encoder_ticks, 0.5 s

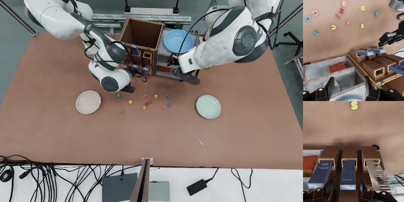R joints 1 38 44 -84 7 88 55, 390 -98 239, -66 13 -74, -21 -98 1, 55. L joints 3 17 -35 -84 -20 88 -15, 464 142 402, -37 -34 -87, -19 -88 43, 60. Camera 837 26 930, -32 0 -95, -2 100 1
2060,2483,2552,1096,2133,3049,2674,55,2079,2246,1653,1097,1826,3054,1877,60

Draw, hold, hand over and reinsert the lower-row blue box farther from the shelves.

2054,2470,2559,1011,2140,3114,2668,55,2079,2246,1653,1098,1826,3054,1876,60
